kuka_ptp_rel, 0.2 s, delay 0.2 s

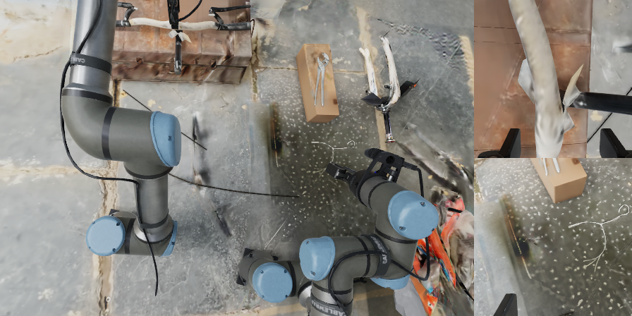R joints -73 -55 -112 -79 82 16, 372 -336 417, 46 -3 -89, -2 -100 2, 88. L joints -78 -124 -44 -108 91 83, 707 289 334, -10 -4 -99, -94 -33 11, 64. Camera 131 43 1131, 24 -9 -97, 28 -95 16

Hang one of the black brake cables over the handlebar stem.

L: PTP_REL {A1 2.44, A2 7.12, A3 -8.33, A4 1.97, A5 -0.28, A6 6.99}
L: GRIP(64.7)
